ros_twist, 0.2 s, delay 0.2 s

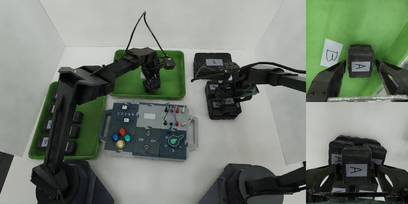R 318 -292 95, -1 0 -100, -15 99 1, 66. L 447 33 32, -1 0 -100, -94 -35 1, 66. Camera -3 0 746, 44 3 -90, 1 -100 -2

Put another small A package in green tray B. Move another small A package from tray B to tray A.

right_twist: {linear: {x: 0.000, y: 0.000, z: 0.000}, angular: {x: 0.00, y: 0.00, z: 0.00}}
right_gripper: {position: 0.067}
left_twist: {linear: {x: -0.001, y: 0.000, z: 0.003}, angular: {x: 0.00, y: 0.00, z: 0.00}}
left_gripper: {position: 0.067}
